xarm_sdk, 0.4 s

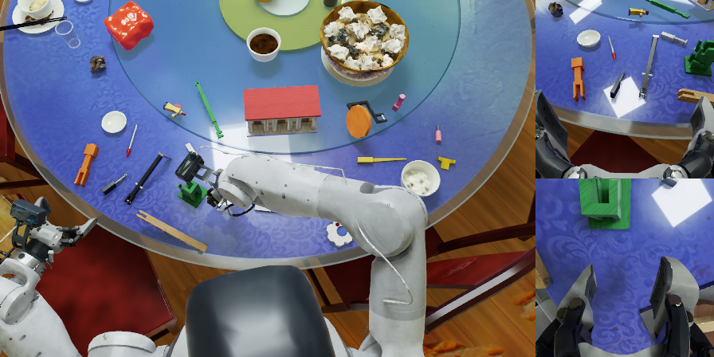R 428 127 92, 24 39 -89, 86 -51 1, 57. L 352 453 175, 90 -35 -27, -36 -93 0, 126. Camera 58 -22 1139, 36 1 -93, 1 -100 -1
right.set_servo_cartesian([428.0, 127.4, 91.5, 179.4, -27.0, 59.4])
right.set_gripper_position(382)
left.set_servo_cartesian([351.7, 453.2, 175.2, 179.5, -74.2, -20.8])
left.set_gripper_position(850)

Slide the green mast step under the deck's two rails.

right.set_servo_cartesian([424.4, 169.8, 85.9, 179.9, -30.1, 57.9])
right.set_gripper_position(390)
